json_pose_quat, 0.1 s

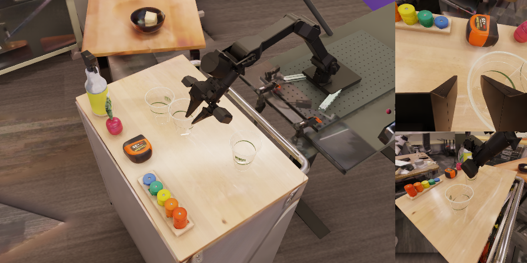R 610 30 108, 71 -1 -70, 12 -98 13, 26. Camera 984 669 920, -34 -55 -76, -85 52 0
{"arm": {"position": [0.610, 0.030, 0.108], "rotation": [0.038, 0.919, 0.079, 0.385], "gripper": 0.026}}

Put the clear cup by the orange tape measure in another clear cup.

{"arm": {"gripper": 0.003}}
